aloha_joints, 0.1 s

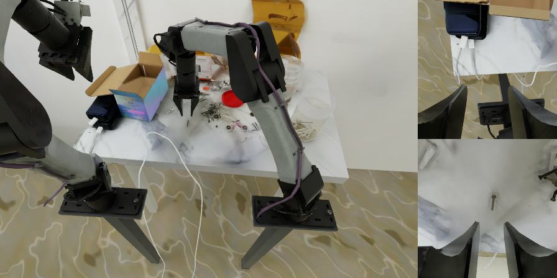R joints 42 135 119 -72 -1 39, 309 64 52, 2 3 -100, 6 -100 -3, 27. L joints 19 71 81 -75 11 22, 230 310 238, 45 -5 -89, -8 -100 1, 46. Camera -217 -28 571, 62 2 -78, 5 -100 2
[0.339, 1.238, 1.411, -1.313, 0.197, 0.381, 0.52, 0.736, 2.362, 2.072, -1.248, -0.013, 0.682, 0.31]

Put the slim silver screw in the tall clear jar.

[0.339, 1.238, 1.411, -1.313, 0.197, 0.381, 0.52, 0.743, 2.406, 2.028, -1.211, -0.020, 0.751, 0.32]
